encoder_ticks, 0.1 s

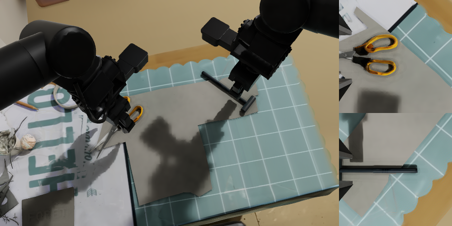R joints -92 -36 104 -82 -113 73 -21, 446 -197 58, -1 -1 -100, 64 -77 0, 33. L joints -93 28 -107 -83 122 70 30, 424 123 51, -1 0 -100, -71 -71 0, 65. Camera 160 39 756, 34 -7 -94, -19 -98 0
996,1636,3236,1113,766,2880,1809,33,992,2372,830,1098,3433,2847,2391,65

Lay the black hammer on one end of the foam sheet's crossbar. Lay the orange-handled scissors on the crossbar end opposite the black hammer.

951,1633,3272,1098,735,2872,1812,34,972,2378,834,1090,3456,2858,2403,66
